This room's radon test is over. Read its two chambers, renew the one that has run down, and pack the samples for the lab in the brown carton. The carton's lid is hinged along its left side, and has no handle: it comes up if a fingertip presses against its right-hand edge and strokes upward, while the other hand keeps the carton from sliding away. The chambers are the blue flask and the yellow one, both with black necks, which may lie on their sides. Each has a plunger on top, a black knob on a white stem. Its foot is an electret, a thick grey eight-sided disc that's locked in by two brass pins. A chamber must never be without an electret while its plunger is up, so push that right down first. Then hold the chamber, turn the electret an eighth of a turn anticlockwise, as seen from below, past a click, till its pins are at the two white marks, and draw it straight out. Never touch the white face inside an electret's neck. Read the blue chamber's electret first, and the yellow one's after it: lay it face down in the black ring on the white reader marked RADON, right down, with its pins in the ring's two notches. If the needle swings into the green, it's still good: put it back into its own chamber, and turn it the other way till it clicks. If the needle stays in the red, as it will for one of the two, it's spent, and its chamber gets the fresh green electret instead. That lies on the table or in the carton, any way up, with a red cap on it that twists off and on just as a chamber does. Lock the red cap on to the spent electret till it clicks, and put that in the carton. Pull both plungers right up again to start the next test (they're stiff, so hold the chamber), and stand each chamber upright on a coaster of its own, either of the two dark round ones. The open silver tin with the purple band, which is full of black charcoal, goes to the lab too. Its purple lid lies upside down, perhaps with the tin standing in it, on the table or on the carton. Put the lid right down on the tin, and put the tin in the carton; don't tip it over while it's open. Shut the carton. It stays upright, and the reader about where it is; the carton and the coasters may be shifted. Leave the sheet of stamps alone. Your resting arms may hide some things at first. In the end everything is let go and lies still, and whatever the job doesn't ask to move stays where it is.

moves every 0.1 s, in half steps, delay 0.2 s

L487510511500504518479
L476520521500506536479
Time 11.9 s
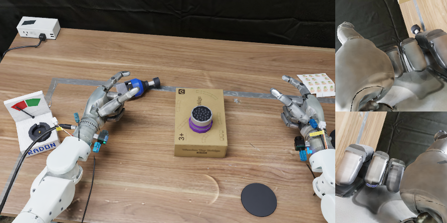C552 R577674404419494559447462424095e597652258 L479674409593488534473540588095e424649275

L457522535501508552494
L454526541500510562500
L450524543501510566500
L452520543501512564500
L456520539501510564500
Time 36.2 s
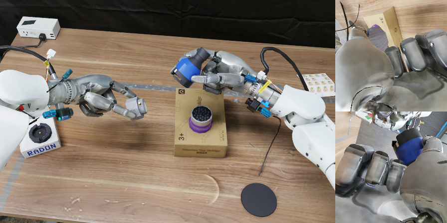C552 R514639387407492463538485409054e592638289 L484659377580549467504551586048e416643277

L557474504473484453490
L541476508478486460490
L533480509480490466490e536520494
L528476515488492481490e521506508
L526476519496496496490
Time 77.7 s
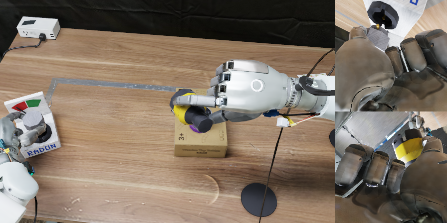C552 R512622348430561537565576501054e618625278 L411687387529568567409498541048e402636247

L501516494
L498512496
L498512498
L500512498
L500512500
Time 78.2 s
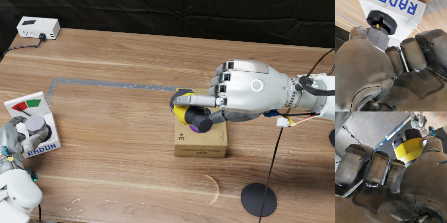C552 R512622348430561537565576501054e618625278 L412690386529567568409497541048e403637246

L500510500
L498510500
L500510500
L500510500
L500506500
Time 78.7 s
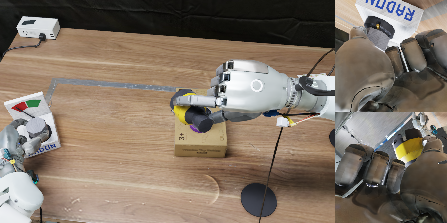C552 R512622348430561537565576501054e618625278 L412693386529567568409497541048e403638246

hold
hold
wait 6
L498502500490504499490
L498502502482508498490
L498500500488506499490
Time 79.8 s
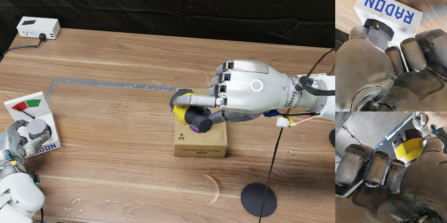C552 R512622348430561537565576501054e618625278 L412694386529568567409498542048e403638246

L498500498
L500504498
L500506496
L500506496
L500506496
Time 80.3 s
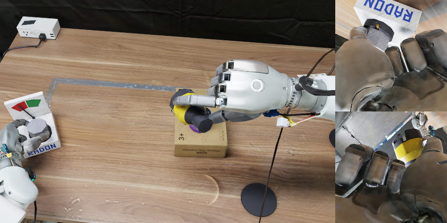C552 R512622348430561537565576501054e618625278 L412694386532572562410501545048e401635248

L500506496
L500504496
L500504496
L500504498
L500504498
L500504498
L500504498
L500504498
L500504498
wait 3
L500502498498500500538
L500502498498500500538
L500502500500500500529
L503486508504500500505
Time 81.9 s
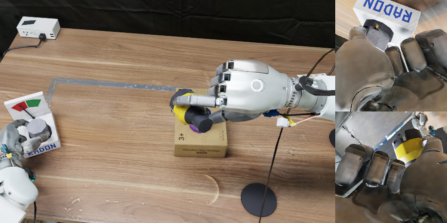C552 R512622348430561537565576501054e618625278 L411696385531573560410502544076e401635248

L501488508
L501490506
L498492504
L500494504
L500496502
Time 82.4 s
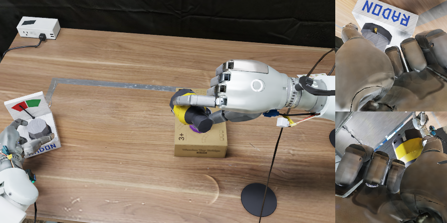C552 R512622348430561537565576501054e619625277 L412695385532573561410502544080e401635247

R514522499490504499490 L495466488
R530542497480510500490 L490434477
R546572495470516497490 L529430487503524508500
R554584492464518498490 L576444498503544512500
R557590492462520498490 L603468505499548510500
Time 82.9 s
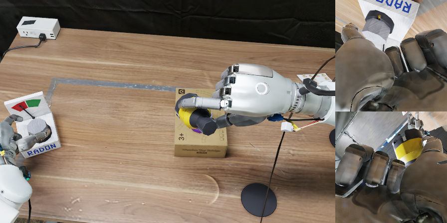C552 R517628348432565534565575488054e621625272 L413684384534572560413500550080e398630247

R559592492459522496490 L610480513497546508500
R559592490459520496490 L616486518497544506500
R559592486460520498490 L619486522499542506500
R559594486460522498490 L619488522499540506500
R561594484459522496490 L619488520498540504500
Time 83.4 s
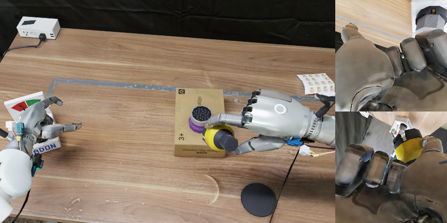C552 R532648346437575521560564452054e627623260 L442679387551575542440496580080e392621254

R560592480459520496490 L621484520500540504500
R560592480461520496490 L620484518500540504500
R558592480461522496490 L622482516498540504500
R558590478460522498490 L622482516499538506500
R556588476460522498490 L622478516501538506500
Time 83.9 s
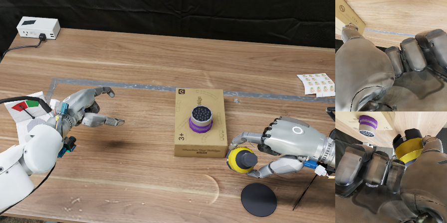C552 R547668343441581506549542423054e631620251 L473677390559578520473496596080e395622269

R554588478460522498490 L624478511501540506500
R546582479464520498490e496514480 L618482510499538506500
R540576480466518500490e494518483 L611484509499536508500
R529562485470516503490 L597490506499534508500
R521560490474514501490 L587494503499532508500
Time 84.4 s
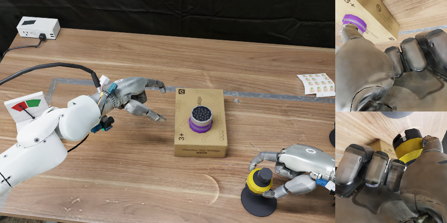C552 R559688339441580490533513406054e631620247 L502674391556583498507497600080e405627286

R507554491484508500490 L567504503499526510500
R501550494 L555508502499524510500
R498538496 L534518500501514506500
R498528500 L520522500
R498514500 L508520497
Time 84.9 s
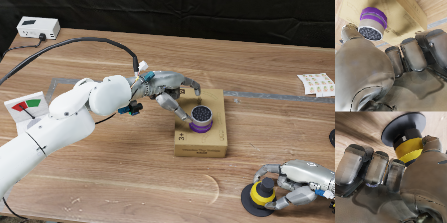C552 R562700338440579485526501404054e629624246 L519675391549586486529499596080e415628298

R500504498 L504512496
R500504496 L500506498
R500504498 L500506498
R500504496 L500506498
R500504496 L498506498
R500504498
